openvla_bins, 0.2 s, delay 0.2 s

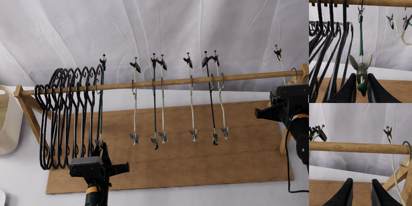R 339 -18 842, -3 -51 86, 99 -10 -2, 21. L -154 131 894, -3 -75 66, 99 -10 -7, 12. Camera 1075, -8 -56 -83

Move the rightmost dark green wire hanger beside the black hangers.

110 129 130 130 129 128 56 129 130 134 128 128 128 0
